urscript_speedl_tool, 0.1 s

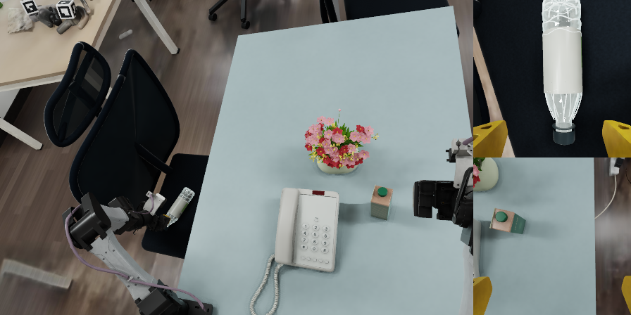R 190 656 234, 7 88 47, 98 2 -18, 94. L -710 1113 473, 9 86 49, 79 23 -56, 68. Camera 974, -28 82 49, 95 33 0

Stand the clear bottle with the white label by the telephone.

speedl(in_tool([0.000, 0.000, 0.000, 0.00, 0.00, 0.00]), a=5) # right
rq_move(0) # right
speedl(in_tool([-0.013, 0.004, 0.032, -0.02, -0.03, -0.04]), a=5) # left
rq_move(69) # left
